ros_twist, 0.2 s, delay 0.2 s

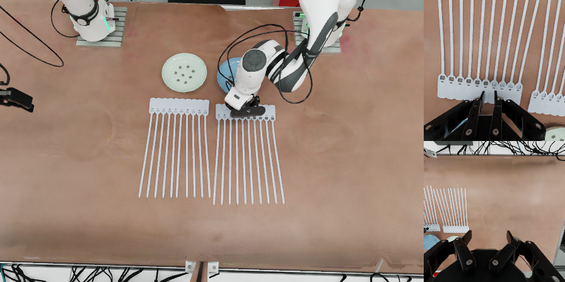R 579 -482 409, -9 0 -100, -3 -100 1, 89. L 395 141 38, -1 -1 -100, 12 -99 1, 28. Camera 860 20 1022, -31 1 -95, -2 100 1

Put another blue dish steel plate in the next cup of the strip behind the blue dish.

right_twist: {linear: {x: 0.000, y: 0.000, z: 0.000}, angular: {x: 0.00, y: 0.00, z: 0.00}}
right_gripper: {position: 0.089}
left_twist: {linear: {x: -0.222, y: -0.057, z: -0.018}, angular: {x: -0.04, y: 0.00, z: 0.94}}
left_gripper: {position: 0.027}
